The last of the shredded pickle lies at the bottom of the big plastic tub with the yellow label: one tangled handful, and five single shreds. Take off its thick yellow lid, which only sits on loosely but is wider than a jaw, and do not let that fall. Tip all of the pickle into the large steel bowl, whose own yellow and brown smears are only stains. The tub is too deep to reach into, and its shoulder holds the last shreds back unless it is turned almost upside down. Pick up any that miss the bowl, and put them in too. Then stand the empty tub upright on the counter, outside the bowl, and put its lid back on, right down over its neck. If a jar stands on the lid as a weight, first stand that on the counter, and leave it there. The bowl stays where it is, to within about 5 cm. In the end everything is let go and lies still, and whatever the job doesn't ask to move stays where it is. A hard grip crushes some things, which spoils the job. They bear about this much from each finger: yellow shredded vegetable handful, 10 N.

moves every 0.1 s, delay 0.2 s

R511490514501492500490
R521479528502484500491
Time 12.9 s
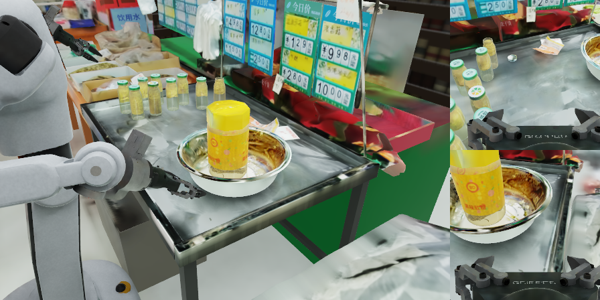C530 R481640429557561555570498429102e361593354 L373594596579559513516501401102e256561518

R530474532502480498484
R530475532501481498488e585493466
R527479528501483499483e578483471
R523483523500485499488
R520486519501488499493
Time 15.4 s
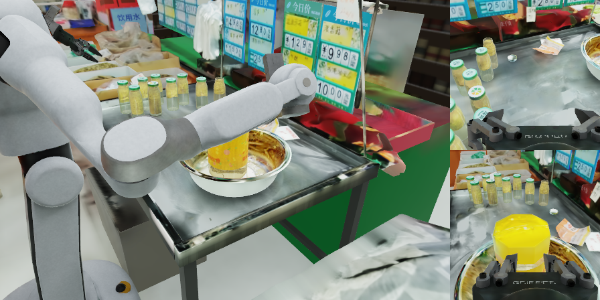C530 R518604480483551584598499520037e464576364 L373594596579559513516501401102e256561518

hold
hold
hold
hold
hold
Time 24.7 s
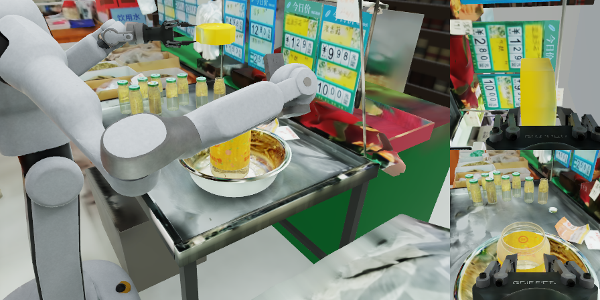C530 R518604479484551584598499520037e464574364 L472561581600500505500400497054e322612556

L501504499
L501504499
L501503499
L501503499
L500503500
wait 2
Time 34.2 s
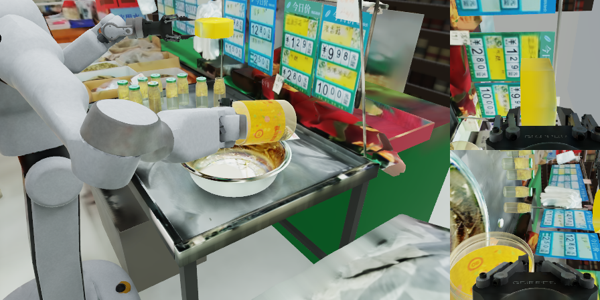C530 R505611506502513599491401513006e460565354 L471560584600500506500400497054e322611558

R497527496502495483495
R497526497503495483495
R499527497503496483495
R499527498503497482495
R500526498503497482495
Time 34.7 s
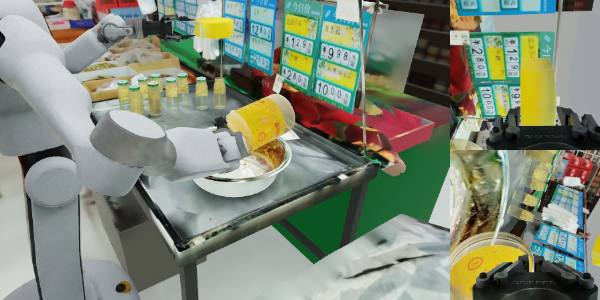C530 R502620504496508600462408506006e460569357 L471560584600500506500400497054e322611558

R500524499503497484495
R501521500502498485495
R502518500502499487495
R501515500502499488495
R501513500502499487495
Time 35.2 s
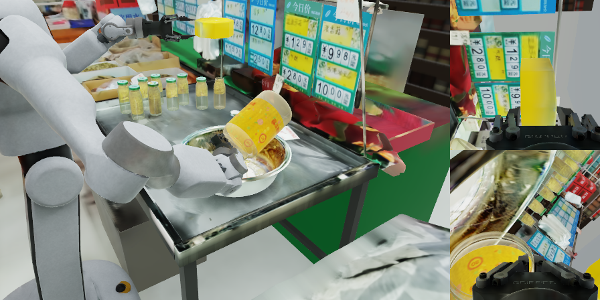C530 R501630504493504600434425498006e461576361 L471560584600500506500400497054e322611558

R501510500503499487495
R501508500503500488495
R501507500502500488495
R500504500502499487495
R500502500502499487495
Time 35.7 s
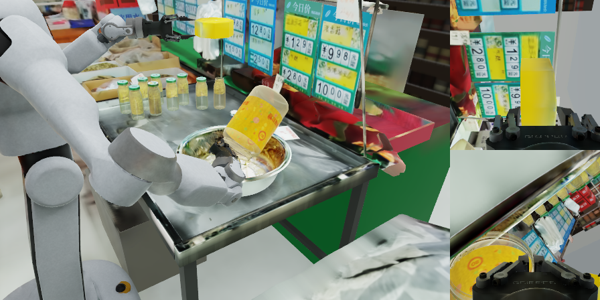C530 R500633504492501600420440494006e461579363 L471560584600500506500400497054e322611558

R500499500503500488495
R500497500503500488495
R501495500504500488495
R501492500506500488495
R500491500506500488495
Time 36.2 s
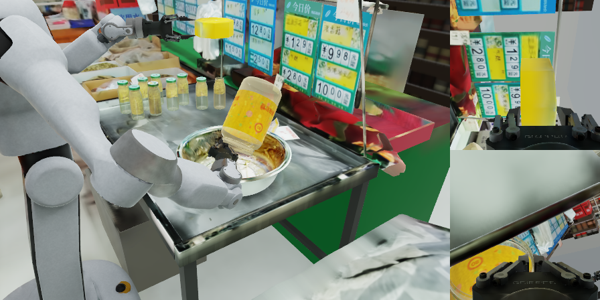C530 R499630504490496599408463489006e461580364 L471560584600500506500400497054e322611558

R501489500506501489495
R502479500510502489495e492512499
R501471500512502488495e489515499
R501462500514502488495
R501454500515503487495
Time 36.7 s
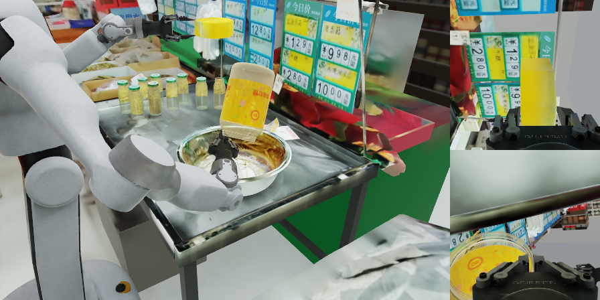C530 R498621503490484598402484487006e459584365 L471560584600500506500400497054e322611558

R499471501509502492495
R500491500503501499495
hold
hold
hold
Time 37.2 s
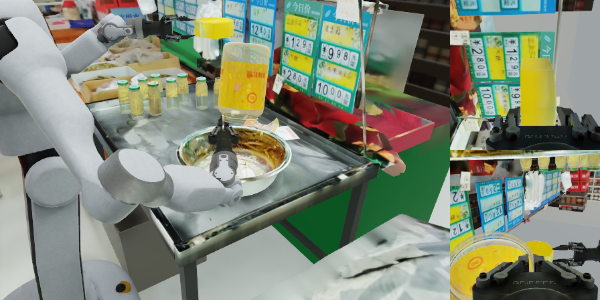C530 R497609502490473596401496488006e455588364 L471560584600500506500400497054e322611558

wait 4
R499496500498498508495
R499492500496496515495
R499489499495496517495
R500488500495496518495e496492489
R499488500495496518495e496492490
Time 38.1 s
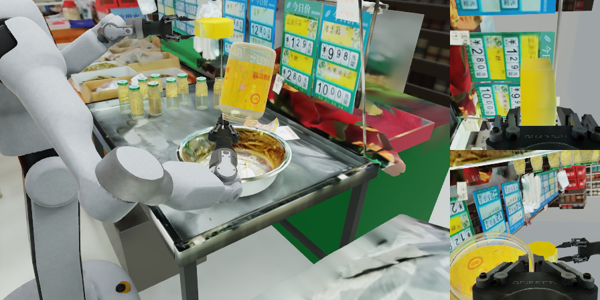C530 R499607502491475596404477485006e455585362 L471560584600500506500400497054e322611558

R500487499496497517495
R499489499495497517495
R500489500495497518495
R500488500495497518495
R500488500495498517495
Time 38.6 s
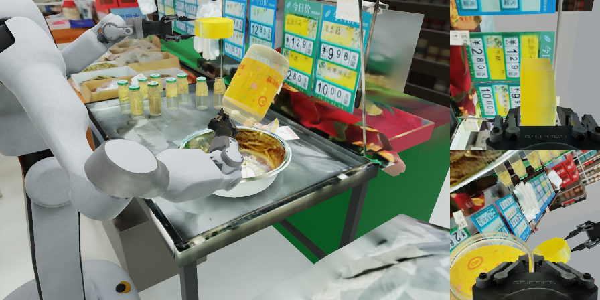C530 R500603503492482598419444483006e455580357 L471560584600500506500400497054e322611558

R500488500495499517495
R499488500495498518495
R499488499495498518495
R501488499495499517495
R499489501494500517495
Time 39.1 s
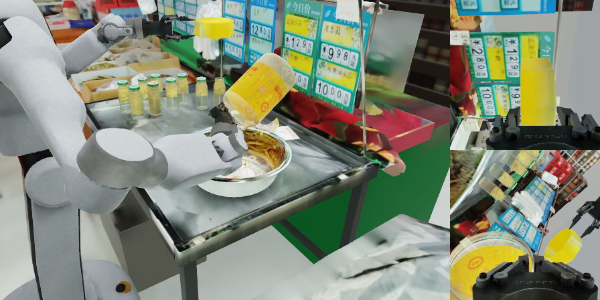C530 R501599504494489599443419487006e455574354 L471560584600500506500400497054e322611558

R498488503494500517495
R495488506495500518495
R495488509495500518495
R492488513495500517495
R492487515496501517495
